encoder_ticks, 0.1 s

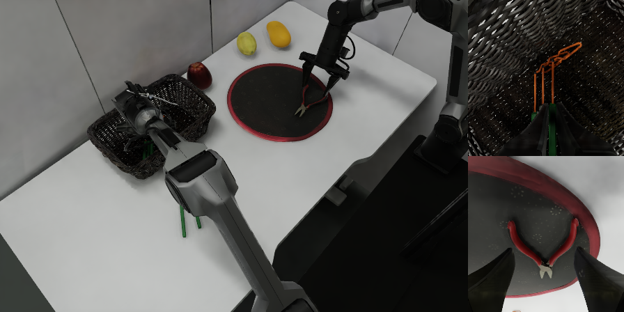R joints -2 115 -71 22 57 66, 351 -256 42, -7 34 -94, -99 -16 1, 63. L joints -8 144 -129 -9 63 39, 552 181 37, 23 -22 -95, -65 -76 2, 7. Camera -14 451 839, 38 -39 -84, -71 -71 1
2024,3359,1237,2298,2696,2799,63,1958,3691,585,1947,2762,2495,7

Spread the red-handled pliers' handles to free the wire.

2024,3359,1237,2298,2696,2799,88,1958,3694,593,1940,2746,2499,0
